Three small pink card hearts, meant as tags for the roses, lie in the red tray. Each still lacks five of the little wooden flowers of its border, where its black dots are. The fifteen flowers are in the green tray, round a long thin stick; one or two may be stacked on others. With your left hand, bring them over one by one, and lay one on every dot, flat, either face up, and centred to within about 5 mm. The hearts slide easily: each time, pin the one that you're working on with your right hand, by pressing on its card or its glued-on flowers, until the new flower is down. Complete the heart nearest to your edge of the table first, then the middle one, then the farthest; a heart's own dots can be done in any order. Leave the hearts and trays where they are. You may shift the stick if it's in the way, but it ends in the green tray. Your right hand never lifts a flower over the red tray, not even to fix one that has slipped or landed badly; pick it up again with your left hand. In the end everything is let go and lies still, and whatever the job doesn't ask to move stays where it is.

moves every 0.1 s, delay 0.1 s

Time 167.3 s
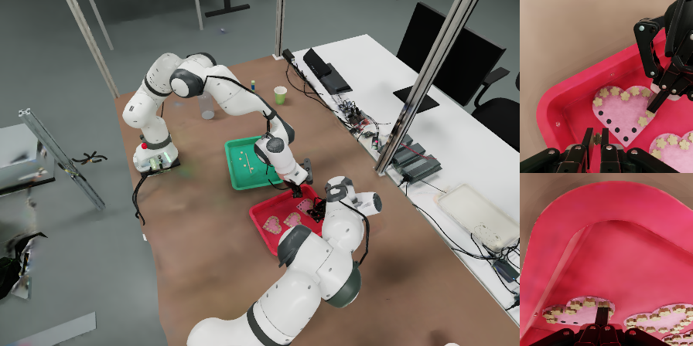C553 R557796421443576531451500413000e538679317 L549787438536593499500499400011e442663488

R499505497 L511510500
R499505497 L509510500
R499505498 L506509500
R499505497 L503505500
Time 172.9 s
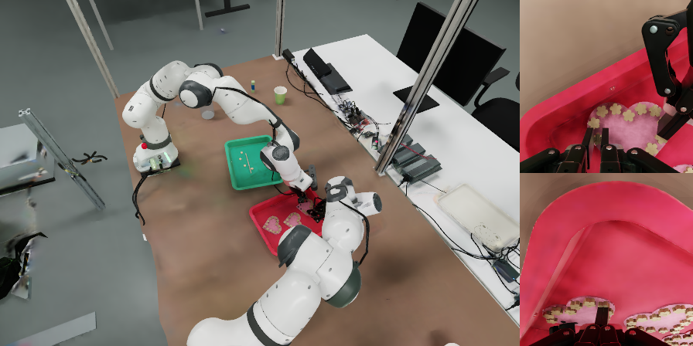C553 R557796421443576531451500413000e538679317 L556797438537593500499500400011e447672486

R499505498 L497500501
R499505498 L497500501
R499505497 L497500501
R499505497 L497500501
R499505497 L498500501
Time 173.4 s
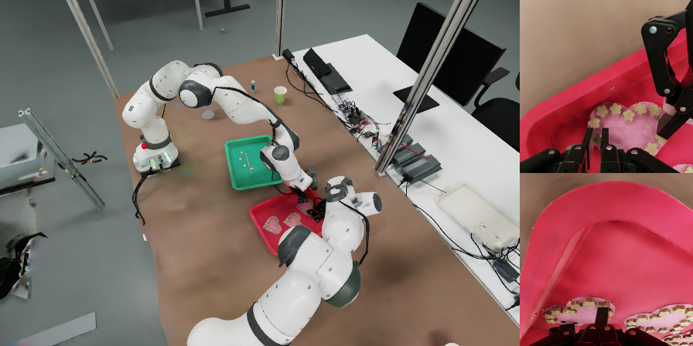C553 R557796421443576531451500413000e538679317 L556797438537593500499500400011e447672486

R499505498
R499505498
R499505497
R499505498
R499505498 L500500500500500500514
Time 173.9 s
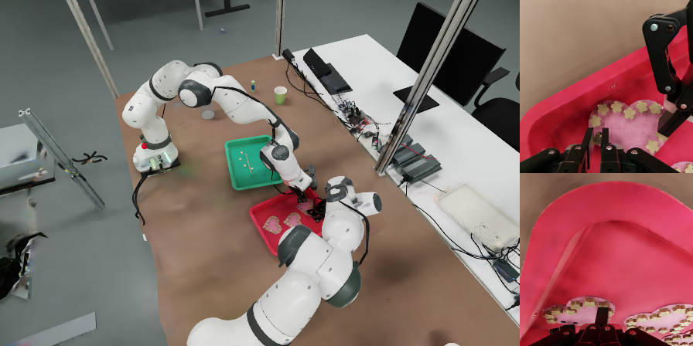C553 R557796421443576531451500413000e538679317 L555797438537593500499500400011e447671486

R499505498 L500500500500500500505
R499505498 L500500500500500500505
R499505497
R499505498
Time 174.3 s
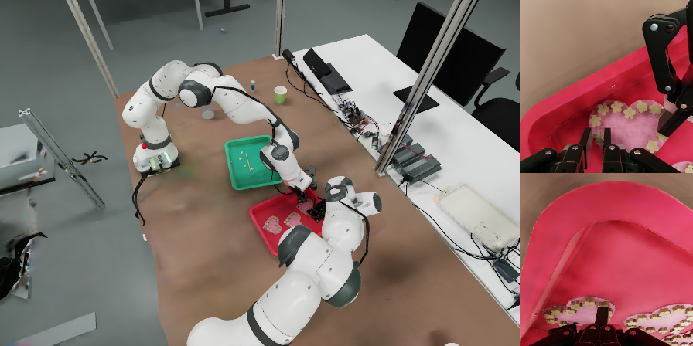C553 R557796421443576531451500413000e538679317 L555797438537593500499500400016e447671486

R499505498
R499505498
R499505498
R499505497
R499505498
R499505498
R499505497 L498494500
R499505497 L495487500
R499505498 L484471504500500502500
R499505498 L473457508500500504500
R499505497 L455454521500500507500
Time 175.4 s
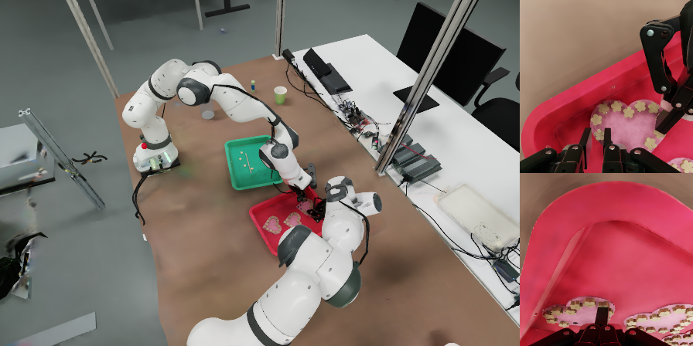C553 R557796421443576531451500413000e538679317 L554792438537593500499500400016e444666488

R499505497 L441456535500500509500
R499505497 L428471551500500510517
R499505498 L420484563500501511517
R499505497 L415493568500501512514
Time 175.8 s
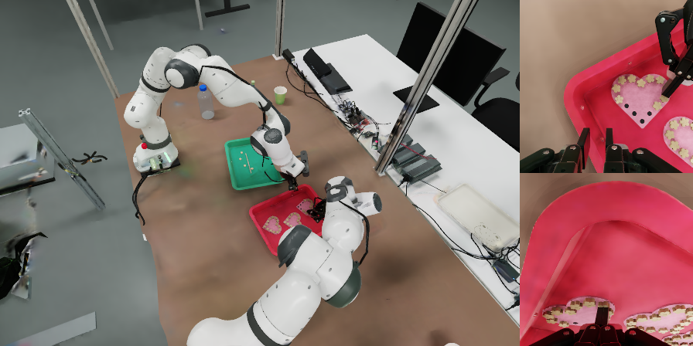C553 R557796421443576531451500413000e538679317 L538782450530595501501501400028e434653495

R499505497 L415496567499501512505
R499505497 L417496564498501511500
R499505497 L420494562498502510500
R499505498 L422493561498502509500
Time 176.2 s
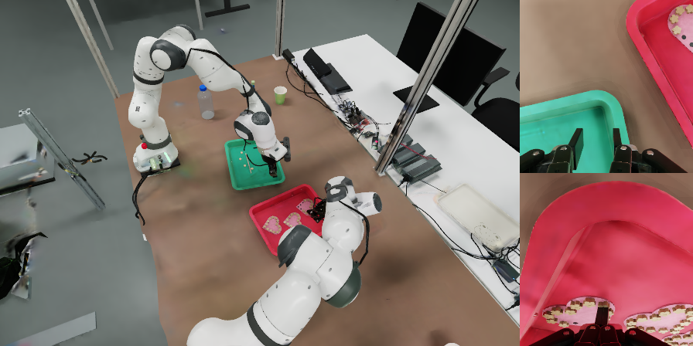C553 R557796421443576531451500413000e538679317 L514783471516599501501501400033e422642503

R499505498 L424492560499502508500
R499505497 L426492560499502507500
R499505498 L428493559500502506500
R499505497 L438504551500502505500
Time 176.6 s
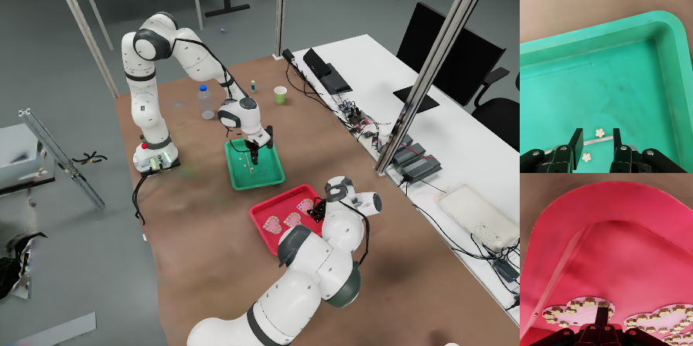C553 R557796421443576531451500413000e538679317 L491783490505600500501500400033e408634506

R499505497 L448514543500502505500
R499505497 L466527527500502504500
R499505498 L482537515499502502500
R499505497 L497537505498502501500
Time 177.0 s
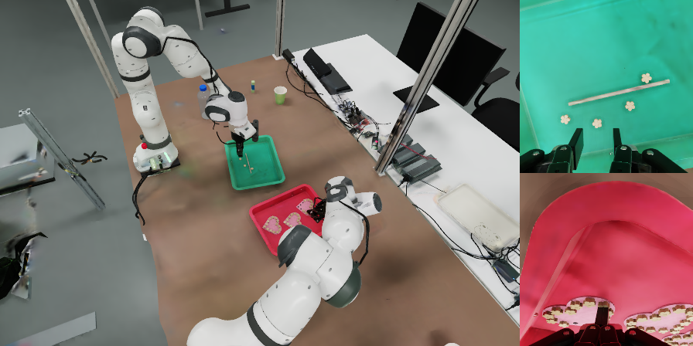C553 R557796421443576531451500413000e538679317 L475788502499600502501502400033e403632507

R499505498 L506535499
R499505497 L511528495
R499505497 L514521494
R499505497 L516513493
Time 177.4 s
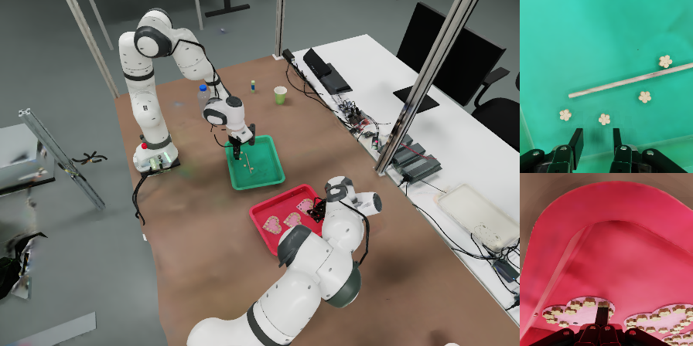C553 R557796421443576531451500413000e538679317 L472796503498600501500501400033e409635510

R499505498 L518508493
R499505497 L518505493
R499505497 L517504494
R499505498 L517503494
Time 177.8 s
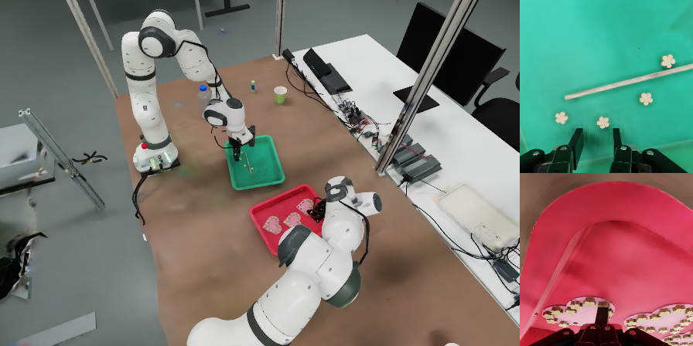C553 R557796421443576531451500413000e538679317 L472798503498600500500500400033e411636511

R499505497 L516504494
R499505497 L514504495
R499505497 L509504496
R499505498 L505503498
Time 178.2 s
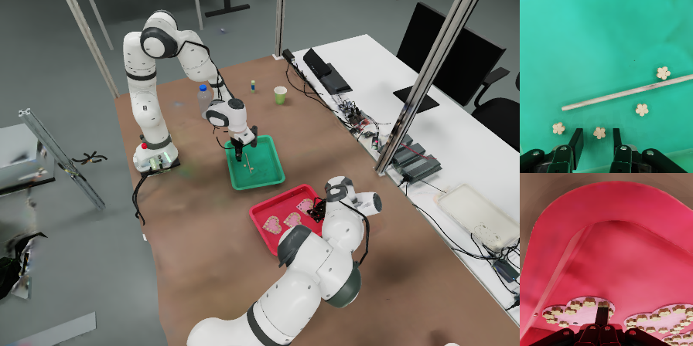C553 R557796421443576531451500413000e538679317 L476798502499600500500500400033e413636512

R499505497 L502501500
R499505498
R499505497 L499498501
R499505498 L498498501
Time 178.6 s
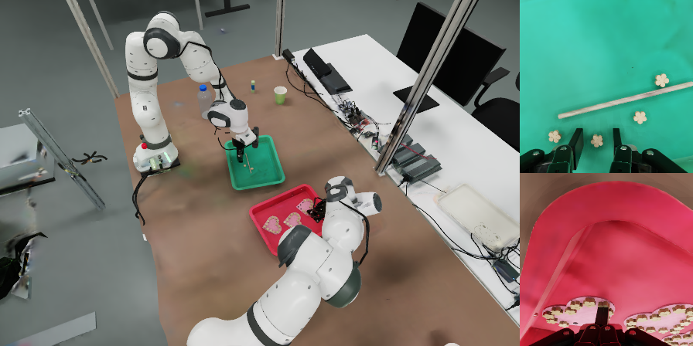C553 R557796421443576531451500413000e538679317 L477799501499600499500499400033e414637512

R499505498 L498498501
R499505497 L498498501501501500467
R499505498 L498498501501501500467
R499505497 L498498501501500500470
R499505497 L497499499500500500479
